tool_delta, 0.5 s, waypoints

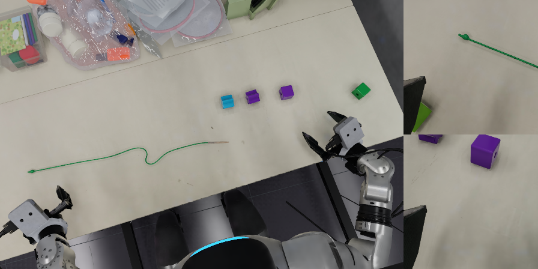R 290 796 207, -54 44 71, 78 -5 62, 80. L -358 765 21, -49 57 66, 79 -3 62, 80. Camera 857, 0 97 22, 100 0 0

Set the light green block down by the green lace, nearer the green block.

L501442503541489474500
